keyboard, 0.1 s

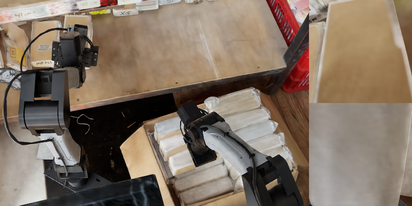R 137 1051 338, 2 100 3, 35 2 -94, 53. L -267 959 685, -17 56 81, 97 25 3, 98. Camera 1261, 0 90 44, 100 0 0

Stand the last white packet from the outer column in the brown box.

R> f7 x21 L> a2 f3 l3
